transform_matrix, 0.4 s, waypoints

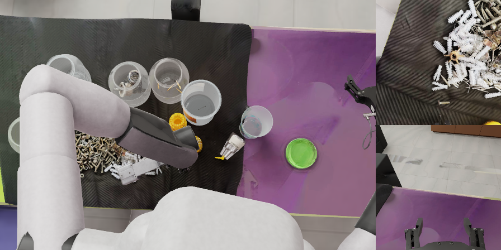R 474 -316 217, 80 23 -56, 27 -96 0, 70. L 220 99 26, 0 0 -100, 84 55 0, 9. Camera 108 55 1270, 17 3 -99, 18 -98 0
right matrix: 0.538 0.271 0.798 0.474 0.149 -0.963 0.226 -0.316 0.830 -0.003 -0.558 0.217; gripper: 0.070
left matrix: -0.548 0.837 0.002 0.220 0.837 0.548 -0.003 0.099 -0.004 0.000 -1.000 0.026; gripper: 0.009

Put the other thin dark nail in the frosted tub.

left matrix: -0.547 0.837 0.000 0.218 0.837 0.547 -0.002 0.099 -0.001 -0.001 -1.000 0.005
